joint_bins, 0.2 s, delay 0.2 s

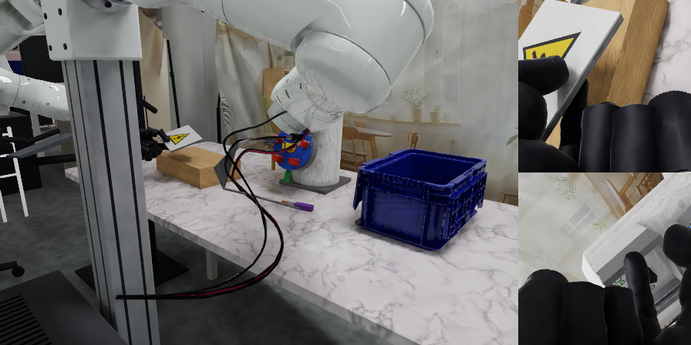R joints -66 -25 31 -119 -86 30 -1, 472 -148 257, 62 17 -76, -69 -34 -64, 23, tips -14 -141 196, -3 -165 189, -30 -138 94, -13 -136 83, 2 -128 80. L joints 138 -45 -105 -114 -63 19 12, 355 338 132, 75 -64 17, 33 14 -93, 6, tips -23 160 179, -15 160 173, -29 139 86, -18 136 76, 1 130 70. Camera -291 -662 371, 70 65 -29, 68 -73 0

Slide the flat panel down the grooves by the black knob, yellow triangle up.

125 121 137 119 173 125 135 73 128 128 128 128 128 128 128 128 128 128 128 128 128 128 128 120 126 153 125 175 97 133 0 128 128 128 128 128 128 128 128 128 128 128 128 128 128 128
